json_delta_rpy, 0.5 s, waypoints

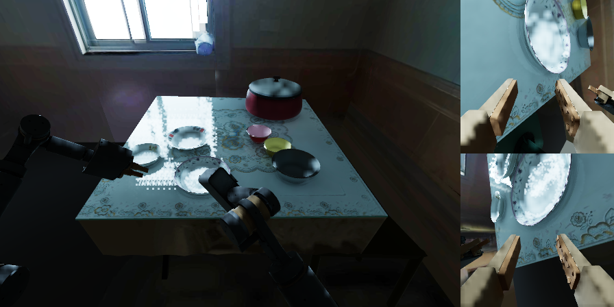R 676 48 111, 68 42 -60, -25 -64 -73, 30. L 760 281 107, 25 -74 -62, -19 -67 72, 30. Base. Head 0 36. Camera 227 -2 576, 80 0 -59, 0 -100 1

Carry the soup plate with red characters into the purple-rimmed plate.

{"right": {"position": {"x": -0.1, "y": 0.2, "z": 0.1}, "rotation": {"roll": -0.1, "pitch": -0.1, "yaw": 0.1}}, "base": {"forward": 25.2, "left": -2.5, "turn_left": 0.4}}
